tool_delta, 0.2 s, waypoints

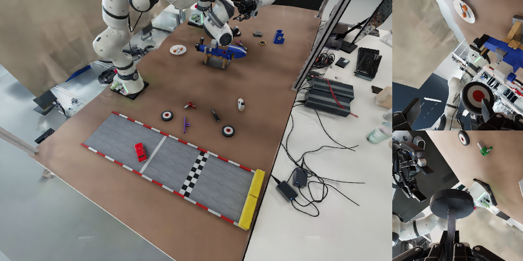R 144 575 1267, -1 18 98, -59 79 -15, 13. L 239 583 1400, -91 14 -38, 37 66 -65, 87. Camera 869, -1 83 56, 100 2 0

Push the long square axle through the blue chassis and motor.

R501476531500489489487 L500500500500499501501
